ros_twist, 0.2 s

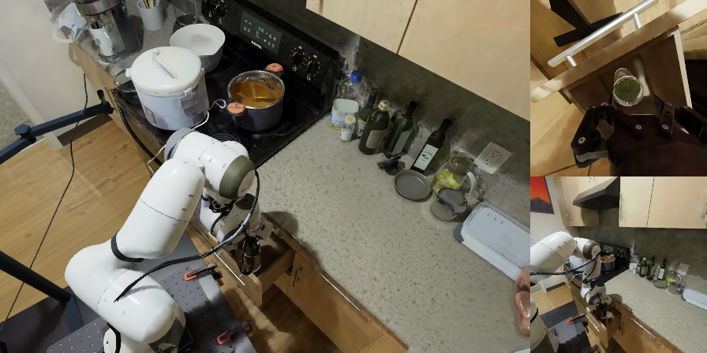R 401 161 258, 3 1 -100, 30 95 2, 86. Camera 131 -335 1528, 32 48 -82, 83 -56 0

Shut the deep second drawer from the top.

twist: {linear: {x: -0.177, y: 0.028, z: 0.106}, angular: {x: -0.12, y: 0.70, z: 0.27}}
gripper: {position: 0.049}
